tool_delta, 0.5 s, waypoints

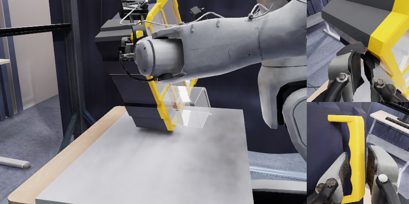R 54 97 1225, -97 -13 -20, -15 -32 94, 22. L -68 103 867, -36 2 93, 93 0 36, 0. Camera 429, 0 29 96, 100 0 0

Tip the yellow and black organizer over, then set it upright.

R383532433498473530478 L536585581497500501500
